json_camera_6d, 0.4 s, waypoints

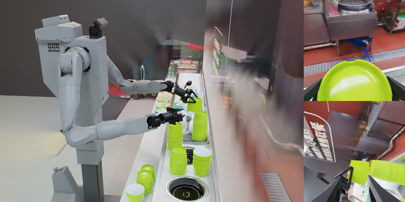R 187 69 1716, 85 -22 49, 16 97 16, 36. L 301 -8 1956, 87 45 -18, -36 33 -87, 84. Base. Camera 989, 0 -94 -34
{"right": {"position": [0.187, 0.069, 1.716], "rotation": [0.510, 0.053, -0.859, 0.161, 0.975, 0.156], "gripper": 0.036}, "left": {"position": [0.301, -0.008, 1.956], "rotation": [0.337, -0.828, -0.448, -0.355, 0.329, -0.875], "gripper": 0.084}, "base": [0.000, 0.000, 0.000]}

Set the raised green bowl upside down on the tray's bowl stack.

{"right": {"position": [0.187, 0.069, 1.716], "rotation": [0.510, 0.053, -0.859, 0.161, 0.975, 0.156], "gripper": 0.036}, "left": {"position": [0.338, -0.003, 1.988], "rotation": [0.336, -0.828, -0.449, -0.343, 0.336, -0.877], "gripper": 0.077}, "base": [0.000, 0.000, 0.000]}
